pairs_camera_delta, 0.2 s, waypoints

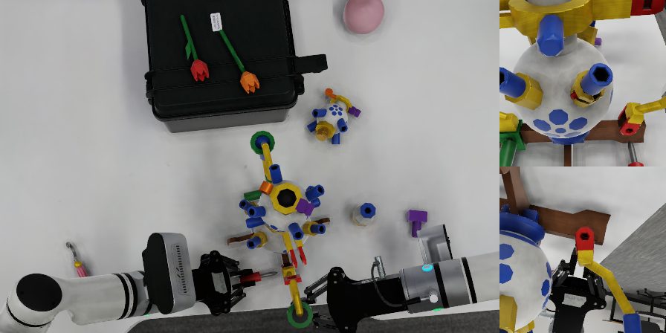R 70 190 834, -94 23 25, 24 97 0, 14. L -8 168 934, 75 1 66, 21 94 -26, 13. Camera 977, 0 -27 -96

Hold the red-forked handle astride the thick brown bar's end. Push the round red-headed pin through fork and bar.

R: position x=+1 y=+0 z=+0 rotation rx=+1.1 ry=+4.7 rz=-0.4 grip=-5 | L: position x=+0 y=+0 z=+0 rotation rx=+0.0 ry=+0.0 rz=-0.1 grip=-13
